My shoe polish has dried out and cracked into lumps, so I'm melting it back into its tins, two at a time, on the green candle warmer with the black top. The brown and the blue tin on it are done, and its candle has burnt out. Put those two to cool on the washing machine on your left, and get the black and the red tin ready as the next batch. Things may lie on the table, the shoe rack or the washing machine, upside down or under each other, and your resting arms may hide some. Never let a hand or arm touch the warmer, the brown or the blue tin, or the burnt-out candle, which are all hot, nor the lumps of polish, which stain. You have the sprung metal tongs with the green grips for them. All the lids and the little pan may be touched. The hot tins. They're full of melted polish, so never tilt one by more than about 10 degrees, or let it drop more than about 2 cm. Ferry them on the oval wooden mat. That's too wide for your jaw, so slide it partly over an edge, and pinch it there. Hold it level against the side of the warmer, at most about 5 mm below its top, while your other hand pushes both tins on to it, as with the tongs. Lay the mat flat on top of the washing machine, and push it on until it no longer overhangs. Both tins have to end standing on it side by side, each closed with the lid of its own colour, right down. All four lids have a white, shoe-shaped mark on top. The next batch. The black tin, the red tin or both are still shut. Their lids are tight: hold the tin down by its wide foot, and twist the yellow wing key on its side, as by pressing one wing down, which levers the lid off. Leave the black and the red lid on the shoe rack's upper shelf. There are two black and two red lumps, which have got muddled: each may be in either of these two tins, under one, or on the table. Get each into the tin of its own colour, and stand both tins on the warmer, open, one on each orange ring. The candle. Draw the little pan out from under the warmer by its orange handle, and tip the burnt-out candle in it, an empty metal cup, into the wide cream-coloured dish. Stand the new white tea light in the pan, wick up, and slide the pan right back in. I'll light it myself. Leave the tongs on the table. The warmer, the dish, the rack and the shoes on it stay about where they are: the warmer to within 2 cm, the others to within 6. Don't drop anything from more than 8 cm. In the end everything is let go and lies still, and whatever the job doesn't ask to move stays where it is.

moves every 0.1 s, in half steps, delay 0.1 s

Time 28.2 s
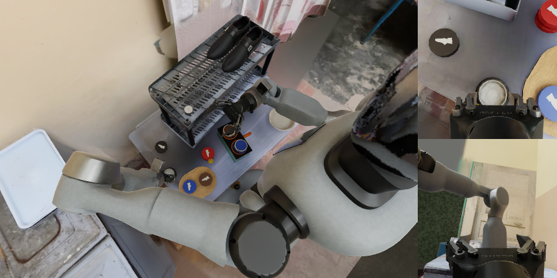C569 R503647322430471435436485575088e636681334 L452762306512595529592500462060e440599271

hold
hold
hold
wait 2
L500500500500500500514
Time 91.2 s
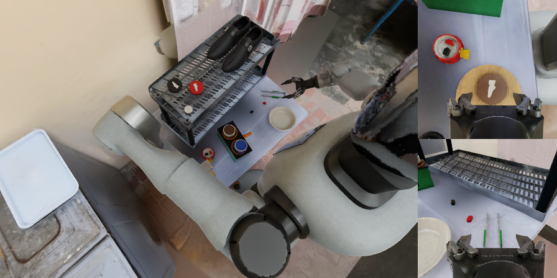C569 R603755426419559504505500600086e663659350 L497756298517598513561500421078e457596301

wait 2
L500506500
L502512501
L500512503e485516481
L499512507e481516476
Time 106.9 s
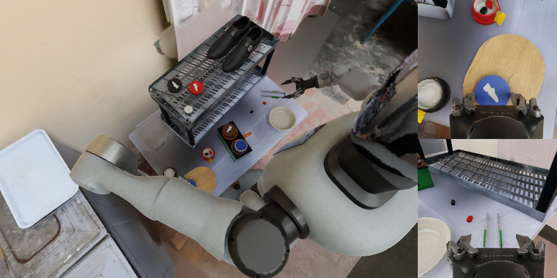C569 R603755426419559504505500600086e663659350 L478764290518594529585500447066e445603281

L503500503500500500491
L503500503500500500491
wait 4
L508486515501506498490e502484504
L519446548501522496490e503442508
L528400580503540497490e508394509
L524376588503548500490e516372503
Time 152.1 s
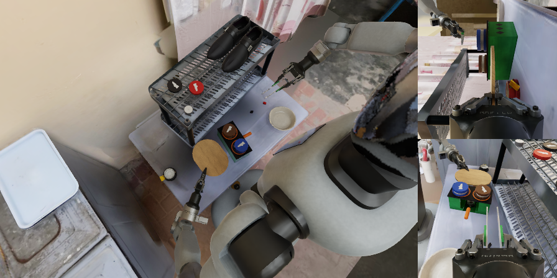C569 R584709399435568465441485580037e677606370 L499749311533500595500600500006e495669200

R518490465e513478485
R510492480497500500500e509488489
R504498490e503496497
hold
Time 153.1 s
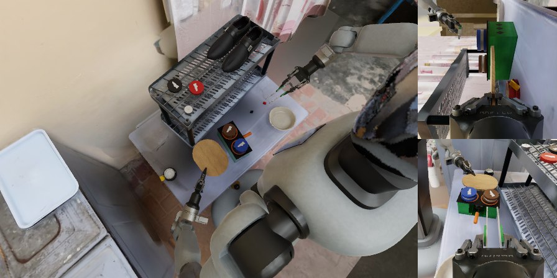C569 R585708394435567463442488580037e678603368 L499749311533500595500600500006e495669200

R395528456490498496500e458534545
R377530443490496494500e441532558
R372530433494492489500e428524567
R382530431499488483500e414510571
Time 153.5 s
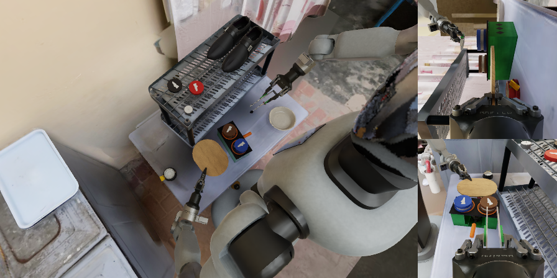C569 R561716384440568459441497581037e667608379 L499749311533500595500600500006e495669200

R401530434504486477500e405494571
R429530448512486474500e399474566
R460530467521484470500e400456559
R489528491526484467500e405442547
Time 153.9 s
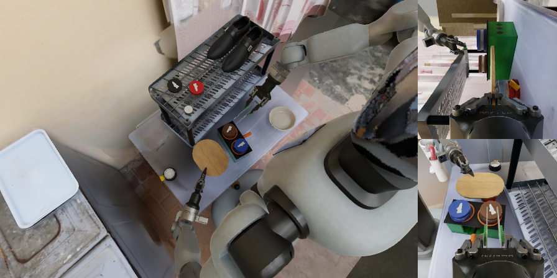C569 R546723374458582460434502575037e648605391 L499749311533500595500600500006e495669200

R509520511529488470500e416438535
R520514526528490474500e432438523
R526508528523492480500e448448513
R517502523515496489500e471466506
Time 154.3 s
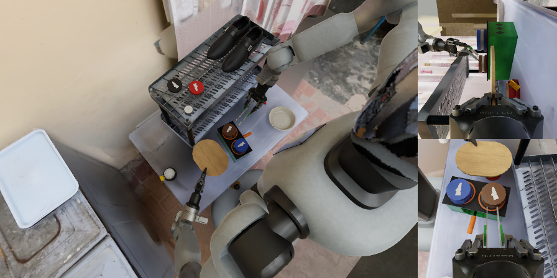C569 R549726379476594475429501571037e635595397 L499749311533500595500600500006e495669200

R509500508507498495500e489486501
hold
hold
hold
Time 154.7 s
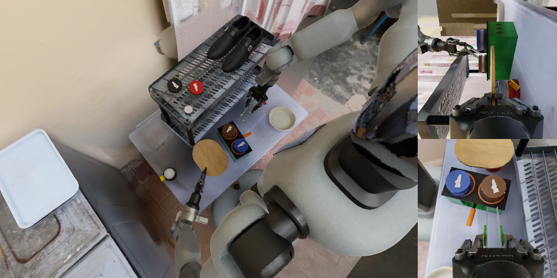C569 R550726379478595478429500570037e632592398 L499749311533500595500600500006e495669200

hold
L503498505
L505496510
L507492514
L505492510
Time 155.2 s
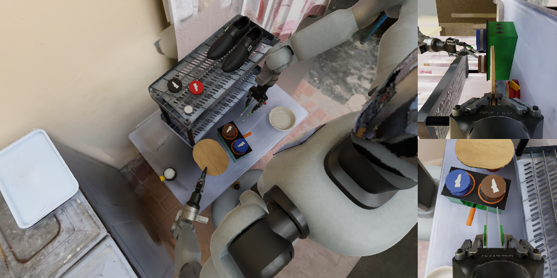C569 R550726380478595478429500570037e632592398 L500749313533500594500600500006e495669200

L503492508
L503494508
L505494510
L505494510
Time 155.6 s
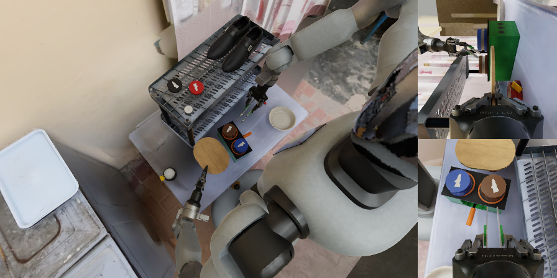C569 R550726380478595478429500570037e632592398 L501748314533500594500600500006e495669200

L503494508
L503494508
L503494508
L503492508
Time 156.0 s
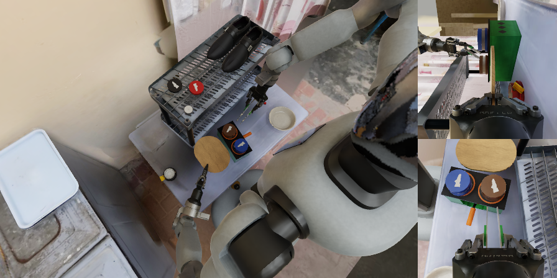C569 R550726380478595478429500570037e632592398 L501747316533500594500600500006e496669200

L503494508
L503494508
L505494510
L505494510
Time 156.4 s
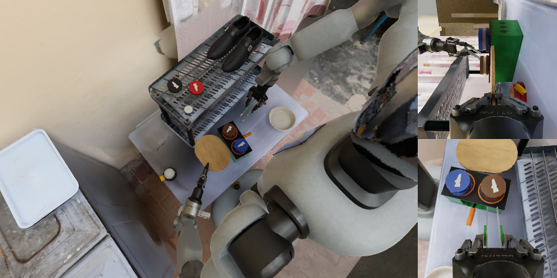C569 R550726380478595478429500570037e632592398 L502747317533500594500600500006e496669200

L502494507
L500496503
L502496501
hold
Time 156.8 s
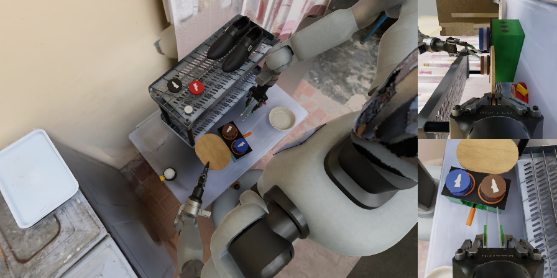C569 R550726380478595478429500570037e631592398 L502746318533500595500600500006e496669200

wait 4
R495508493503504497500
R492516488507506492500
R487522470506508490500
R483526464508510488500
R479518466504506493500
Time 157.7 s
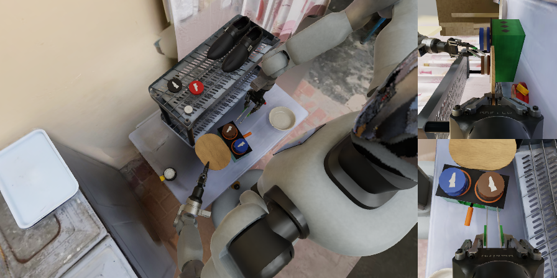C569 R548730377484598486434500575037e625593399 L502746318533500595500600500006e496669200

R477508472
R473502479e459492504
R470502476e451488505
R464500477
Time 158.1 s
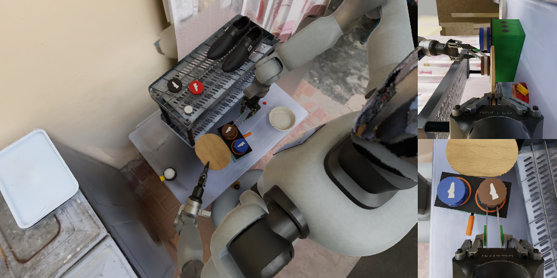C569 R544731372485598486435501576037e618595400 L502746318533500595500600500006e496669200

R460500476
R456500472
R456500472e438490498
R456502472e432484496
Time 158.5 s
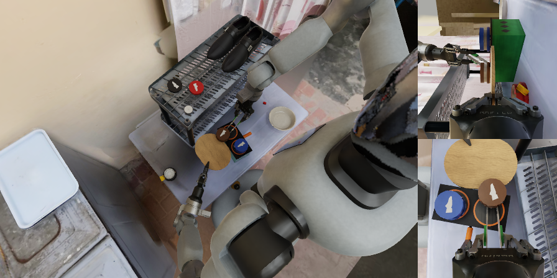C569 R535731366485598485435501576037e608595401 L502746318533500595500600500006e496669200

R459500477
R459502477
R456502475e438492491
R456502472e430486486
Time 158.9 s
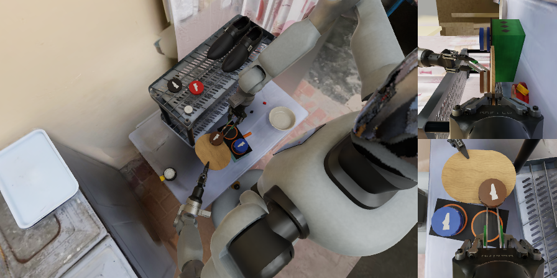C569 R527731360485598485435501576037e597594400 L502746318533500595500600500006e496669200

R457502476
R463502481
R469502484e452488485
R491498495e465472488
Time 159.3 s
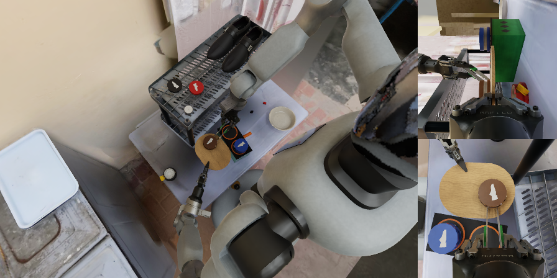C569 R520732356485598485435501576037e587591398 L502746318533500595500600500006e496669200

R506490511
R518470516
R521454513
R515458510e508442491
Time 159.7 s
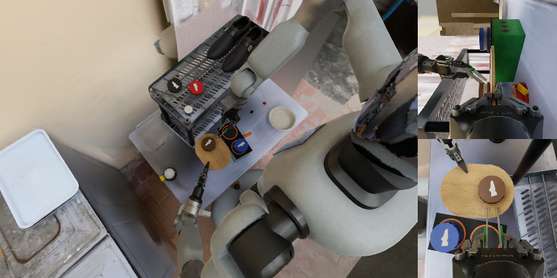C569 R522726358485598486434501575037e586585396 L502746318533500595500600500006e496669200

R512472508e493450486
R506486505
R502496501
R501500496
